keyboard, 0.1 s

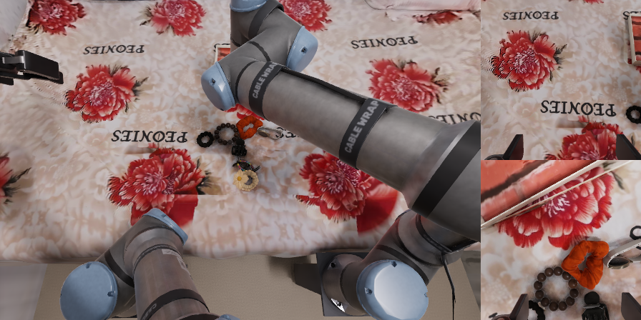R 9 590 462, -3 100 3, 87 4 -49, 87. L -375 344 308, -2 88 47, 100 1 3, 88. Camera 763, 0 92 39, 100 0 0

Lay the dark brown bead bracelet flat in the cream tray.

R> a15 f19 s5 k1 e1 l1
